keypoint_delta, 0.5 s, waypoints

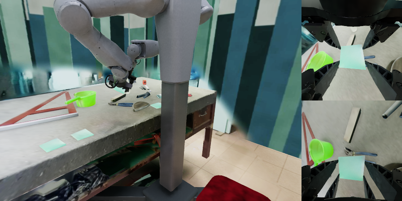R -190 257 1076, -37 92 11, 93 38 -4, 70. L -194 267 1024, -22 65 73, 93 37 -5, 70. Camera 384, 0 31 95, 100 0 0

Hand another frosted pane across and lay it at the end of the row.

R500500500489495500511505500 L500499500488497500512507499
